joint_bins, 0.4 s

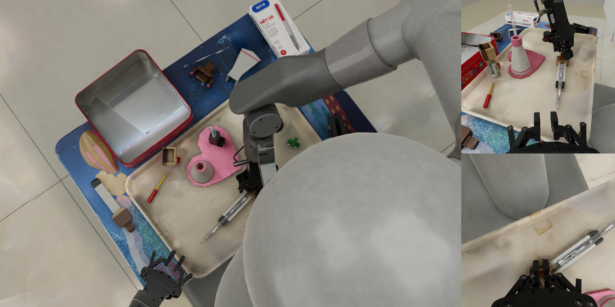R joints 47 23 -109 -75 -15 -19 47, 163 -40 31, -42 25 -87, 35 93 10, 5. L joints 25 32 17 -57 -12 -51 -50, 149 181 64, 38 -86 -34, -92 -40 0, 15. Camera 107 74 1241, 13 -9 -99, -59 -81 0

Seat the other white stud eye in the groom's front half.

128 111 131 160 153 105 149 0 128 128 128 128 128 128 128 51
